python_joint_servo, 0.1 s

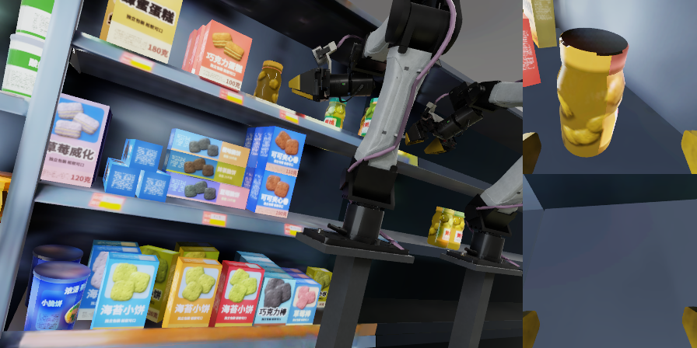R joints -19 53 65 -48 -15 -9, 277 -260 305, 82 0 -57, -2 -100 -2, 94. L joints -28 72 71 -48 -74 -58, 309 226 339, 61 76 -21, 79 -59 17, 93. Camera -401 646 91, 88 -47 1, -46 -86 23
right.servo_j([-0.324, 0.931, 1.127, -0.833, -0.264, -0.163])
right.gripper.move(0.094)
left.servo_j([-0.485, 1.263, 1.231, -0.830, -1.289, -1.019])
left.gripper.move(0.093)

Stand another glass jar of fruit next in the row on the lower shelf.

left.servo_j([-0.480, 1.278, 1.208, -0.982, -1.305, -1.027])
left.gripper.move(0.094)
